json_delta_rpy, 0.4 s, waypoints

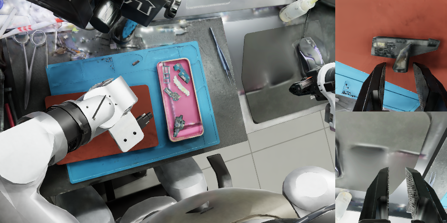R 123 -366 90, 0 -1 -100, -8 100 -1, 17. L 221 34 19, -1 1 -100, -29 96 1, 30. Camera 210 140 702, -6 -33 -94, -34 -88 33

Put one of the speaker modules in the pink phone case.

{"right": {"position": {"x": 0.1, "y": 0.0, "z": 0.0}, "grip": 0.19}, "left": {"position": {"x": 0.0, "y": 0.0, "z": 0.2}, "rotation": {"roll": 0.0, "pitch": -0.1, "yaw": 0.1}, "grip": 0.33}}
